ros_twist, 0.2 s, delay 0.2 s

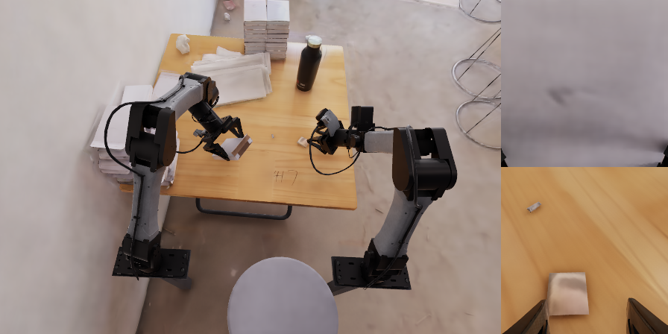R 440 -175 44, 45 67 -60, 83 -55 1, 52. L 351 98 89, -37 -62 -69, 87 -50 -2, 86. Camera -143 26 867, 48 2 -88, 4 -100 0

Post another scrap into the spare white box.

right_twist: {linear: {x: -0.006, y: 0.001, z: -0.004}, angular: {x: 0.00, y: 0.03, z: 0.01}}
right_gripper: {position: 0.053}
left_twist: {linear: {x: 0.000, y: 0.000, z: 0.000}, angular: {x: 0.00, y: 0.00, z: 0.00}}
left_gripper: {position: 0.084}
